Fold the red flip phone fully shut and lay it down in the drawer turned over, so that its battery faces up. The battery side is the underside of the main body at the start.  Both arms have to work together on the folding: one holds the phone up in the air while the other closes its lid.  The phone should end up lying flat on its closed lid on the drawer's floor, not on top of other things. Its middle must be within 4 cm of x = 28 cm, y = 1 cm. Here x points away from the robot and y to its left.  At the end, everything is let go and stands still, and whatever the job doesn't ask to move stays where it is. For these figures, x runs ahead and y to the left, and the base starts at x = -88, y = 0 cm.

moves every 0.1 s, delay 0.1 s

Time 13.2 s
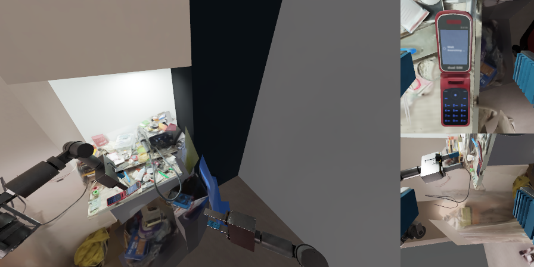C535 R506645311411521541519598492074e593633218 L398661361525595517555500417074e367593286 E500536

B519498490
B519498490
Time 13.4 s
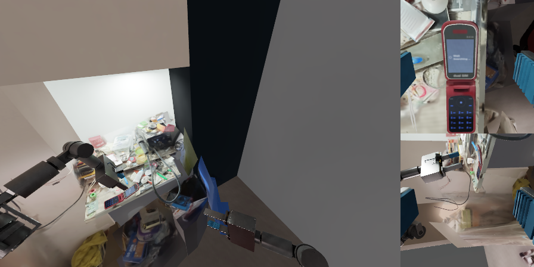C535 R506645311411521541519598492074e593633218 L398661361525595517555500417074e367593286 E500536

B518498490
B518498490
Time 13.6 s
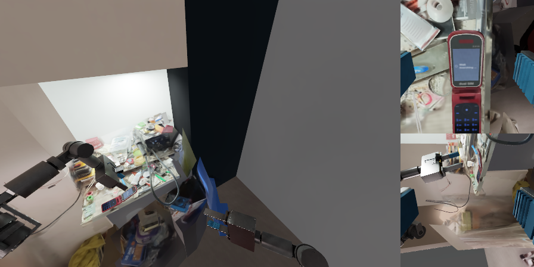C535 R506645311411521541519598492074e593633218 L398661361525595517555500417074e367593286 E500536

B513498493
B508499496
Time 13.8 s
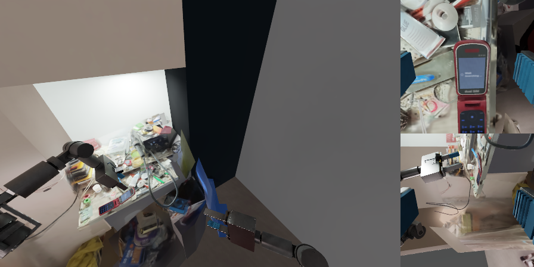C535 R506645311411521541519598492074e593633218 L398661361525595517555500417074e367593285 E500536

hold
hold
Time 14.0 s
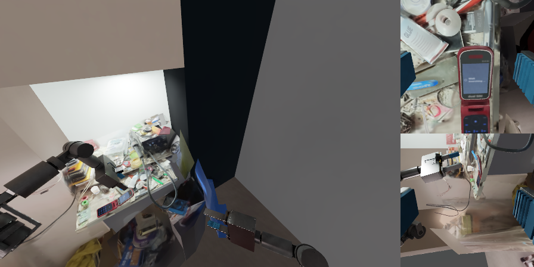C535 R506645311411521541519598492074e593633218 L398661361525595517555500417074e367593286 E500536

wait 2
L499506497
L498512494
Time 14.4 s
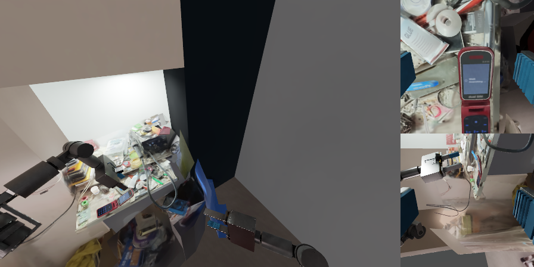C535 R506645311411521541519598492074e593633218 L398663360526595517555500417074e367594285 E500536

L495523488500499500500
L492532484501498500500
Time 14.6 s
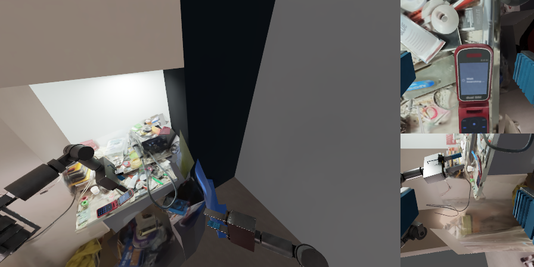C535 R506645311411521541519598492074e593633218 L397669358525595517556500417074e365597281 E500536

L494526487
L495517491
